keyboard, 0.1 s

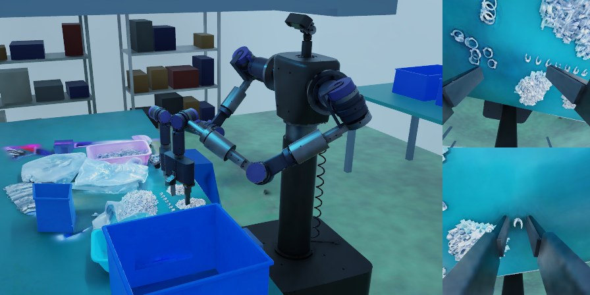R -247 854 1890, 0 100 0, -9 0 100, 24. L -160 788 1593, 0 100 0, -63 0 78, 90. Camera 871, 0 34 94, 100 0 0

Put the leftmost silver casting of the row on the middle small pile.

R> x3 L> x1
